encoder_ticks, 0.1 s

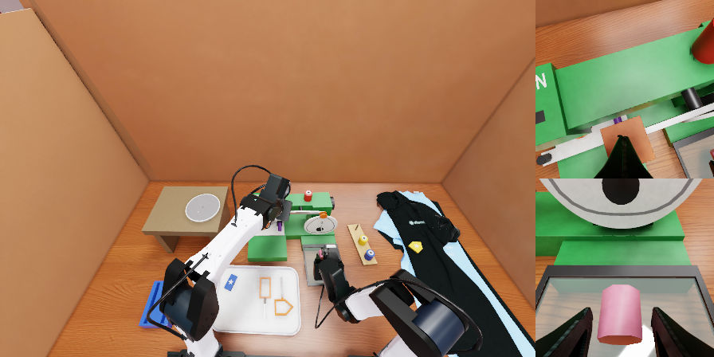R joints 34 98 18 46 27 17, 331 -125 53, 87 3 -49, 4 -100 1, 43. L joints -28 101 91 -41 -6 -8, 428 45 239, 61 -20 -77, -30 -95 1, 0. Camera -41 52 863, 70 5 -71, 3 -100 -3
2437,3165,2257,2567,2354,2237,43,1730,3202,3087,1582,1974,1957,0

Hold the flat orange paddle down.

2456,3038,2256,2437,2365,2257,44,1730,3202,3087,1582,1974,1957,0
